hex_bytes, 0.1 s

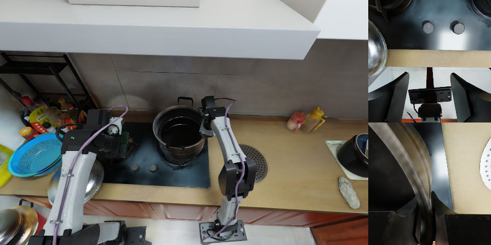R 120 675 492, 4 90 43, 96 9 -28, 12. L -271 589 330, 2 87 48, 100 0 -4, 61. Camera 873, 1 76 65, 100 -1 0

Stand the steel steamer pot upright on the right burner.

80E8077ED8098107FFFFF80080080080080080048C
